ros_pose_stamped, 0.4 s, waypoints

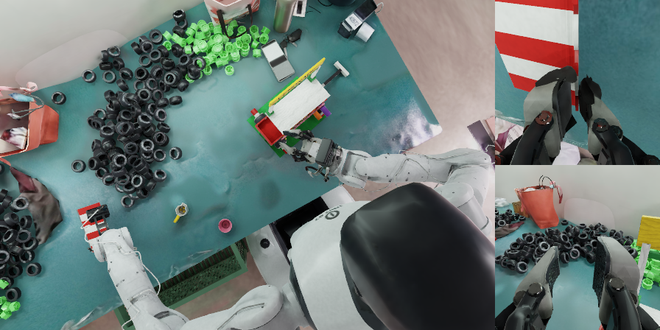R 350 -18 341, 75 63 19, 65 -76 -5, 30. L 348 672 82, 14 39 -91, -12 -90 -41, 3. Camera 296 130 1265, 4 -2 -100, -48 -88 0
right_pose: {position: {x: 0.3504, y: -0.0176, z: 0.3409}, orientation: {x: -0.603, y: -0.202, z: -0.719, w: 0.280}}
right_gripper: {position: 0.0304}
left_pose: {position: {x: 0.3475, y: 0.6716, z: 0.0819}, orientation: {x: -0.974, y: 0.075, z: -0.058, w: 0.207}}
left_gripper: {position: 0.0028}

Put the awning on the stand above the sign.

right_pose: {position: {x: 0.3504, y: 0.0334, z: 0.3376}, orientation: {x: -0.607, y: -0.244, z: -0.714, w: 0.249}}
right_gripper: {position: 0.0308}
left_pose: {position: {x: 0.3823, y: 0.6553, z: 0.1231}, orientation: {x: -0.977, y: 0.056, z: -0.103, w: 0.179}}
left_gripper: {position: 0.0000}
